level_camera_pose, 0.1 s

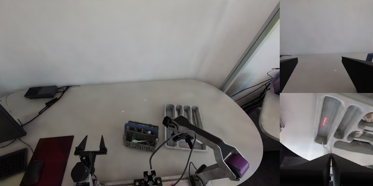R 306 748 301, 63 76 15, -19 -3 98, 2. L -269 683 271, -3 -3 100, 100 2 3, 87. Camera 906, -1 75 66, 100 2 0
R576687325563576515481497598002 L433671318497497600600502503087

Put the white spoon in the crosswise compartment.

R580695324567574512482500598000
